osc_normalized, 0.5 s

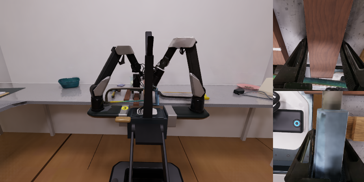R 92 -14 84, -1 43 -90, 100 1 -1, 25. L 178 74 16, -8 0 -100, 2 -100 0, 42. Camera -787 40 389, 95 3 -31, 4 -100 0

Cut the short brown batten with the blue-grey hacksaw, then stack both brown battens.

[0.001, -0.391, 0.020, 0.000, 0.000, 0.000, 1.00, 0.000, 0.000, 0.000, 0.000, 0.000, 0.000, 1.00]
